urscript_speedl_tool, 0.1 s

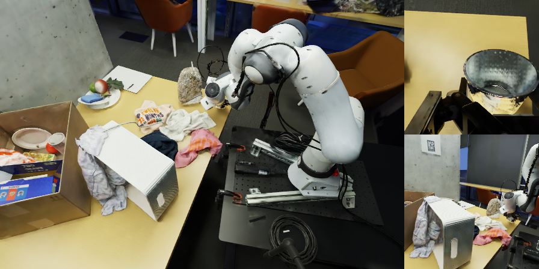R 112 930 948, 19 79 58, 96 -1 -30, 74. Camera 980, 0 79 61, 100 0 0

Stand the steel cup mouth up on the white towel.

speedl(in_tool([-0.003, 0.003, 0.027, 0.08, 0.71, -0.17]), a=5)
rq_move(159)
